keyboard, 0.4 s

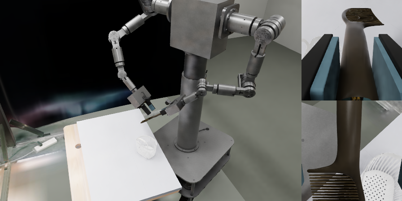R -2 929 1249, 62 68 -39, -43 -12 -89, 50. L 77 913 1213, -70 66 26, 44 12 89, 16. Base. Camera 1201, 0 56 83, 100 0 0

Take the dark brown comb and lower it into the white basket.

R> a4 r6 w2 x1 L> d7 r1 x7
